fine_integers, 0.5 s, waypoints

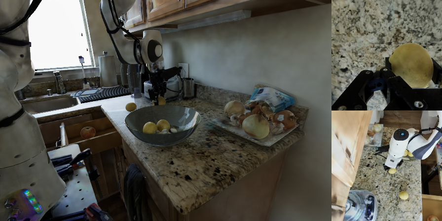R 544 222 80, 10 4 -99, -90 -43 -11, 56. Camera 112 -474 348, 52 77 -36, 82 -57 -3
54430,22168,8018,-25855,16235,-933,5647

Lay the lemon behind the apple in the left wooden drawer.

43985,29096,12302,-25128,18109,-1323,1609
